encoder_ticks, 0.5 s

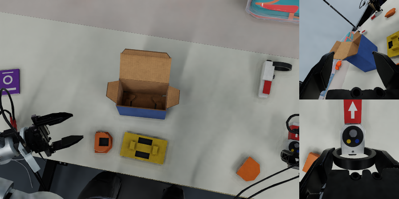R joints -72 -87 84 29 80 52 37, 280 -354 64, 26 7 -96, 8 -100 -5, 62. L joints -31 103 -79 -1 35 -68 74, 185 173 156, 52 -85 6, -50 -37 -78, 62. Camera 115 -26 899, 24 7 -97, 28 -96 0
1228,1061,3002,2376,2962,2639,2469,62,1691,3220,1149,2041,2451,1278,2885,62

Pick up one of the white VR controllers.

1276,956,2982,2171,3030,2532,2509,50,1723,3318,1076,1769,2173,1485,2645,62
